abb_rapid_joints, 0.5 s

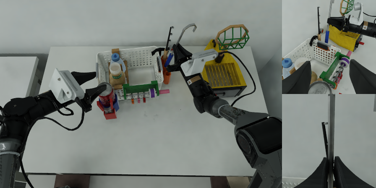R joints 21 113 -57 -2 -58 12, 498 -91 227, 91 39 11, 40 -90 -19, 7. L joints 11 70 -50 -81 62 97, 315 164 304, 59 -75 -29, -78 -62 0, 49. Camera 3 14 854, 44 3 -90, 2 -100 -3
T_ROB_R: MoveAbsJ [21.4,112.8,-57.3,-1.6,-58.1,11.6], vmax, fine, tool0;
T_ROB_R: g_MoveTo 6.5;
T_ROB_L: MoveAbsJ [10.7,70.3,-49.7,-80.6,61.8,96.8], vmax, fine, tool0;
T_ROB_L: g_MoveTo 48.9;

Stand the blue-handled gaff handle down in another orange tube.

T_ROB_R: MoveAbsJ [23.6,112.9,-58.4,0.5,-54.6,4.9], vmax, fine, tool0;
T_ROB_R: g_MoveTo 0.0;
T_ROB_L: g_MoveTo 48.6;
